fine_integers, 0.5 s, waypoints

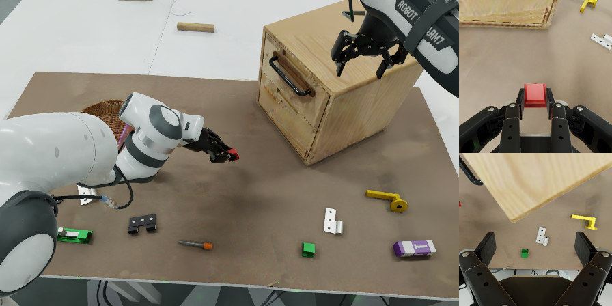R 560 -271 387, 2 3 -100, -1 -100 -3, 88. L 531 21 93, 9 -72 -69, -93 -32 21, 32. Camera -2 -3 862, 57 3 -82, 5 -100 0
55981,-27078,38693,-31146,173,-339,8800,53098,2056,9325,20420,-13277,6777,3160

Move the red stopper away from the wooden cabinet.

55981,-27081,38696,-31145,175,-339,8800,47290,234,11444,21888,-6244,1953,2093
